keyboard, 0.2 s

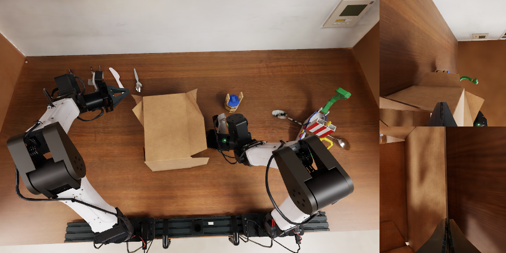R 39 761 248, -79 55 27, 59 81 6, 3. L -230 646 389, 84 26 48, 27 -96 6, 0. Camera 793, 0 93 36, 100 0 0

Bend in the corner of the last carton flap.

R> x3 L> d6 f1 e1
